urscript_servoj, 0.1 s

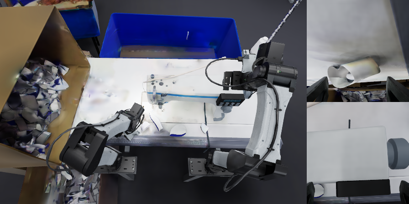R joints -14 76 99 -83 -6 -10, 274 -279 321, 50 -2 -86, -3 -100 1, 98. L joints -26 76 26 -38 -40 95, 199 252 28, 31 56 -77, -86 50 2, 69. Camera -124 38 889, 47 1 -88, 3 -100 0
servoj([-0.2380, 1.3256, 1.7221, -1.4494, -0.0968, -0.1831]) # right
rq_move(0) # right
servoj([-0.4553, 1.3318, 0.4605, -0.6577, -0.6895, 1.6657]) # left
rq_move(76) # left

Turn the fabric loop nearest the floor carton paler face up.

servoj([-0.4614, 1.2845, 0.4994, -0.7860, -0.6969, 1.6567]) # left
